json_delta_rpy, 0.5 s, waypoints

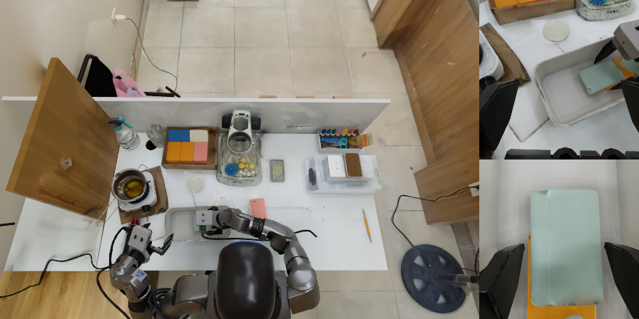R 206 142 27, -3 60 -80, 100 5 0, 64. L 158 272 185, 72 -34 -60, -37 -92 8, 82. Camera 67 27 1037, 37 -1 -93, 1 -100 1

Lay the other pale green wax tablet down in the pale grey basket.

{"right": {"position": {"x": -0.9, "y": -3.1, "z": 25.8}, "rotation": {"roll": -5.7, "pitch": 0.2, "yaw": 0.4}, "grip": 0.79}, "left": {"position": {"x": 0.0, "y": 0.2, "z": 0.0}, "rotation": {"roll": 0.1, "pitch": 0.0, "yaw": 0.0}}}
